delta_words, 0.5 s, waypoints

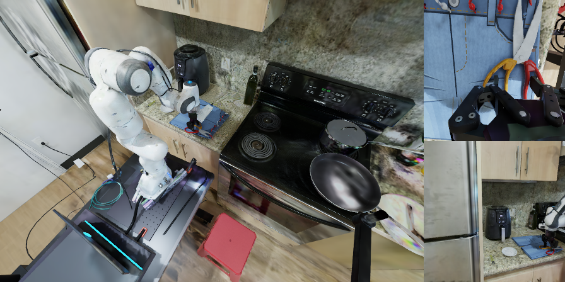R -121 852 772, 0 100 0, -50 0 -87, 62. Camera 881, -1 80 61, 100 1 0

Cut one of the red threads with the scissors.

R right 0 close 22
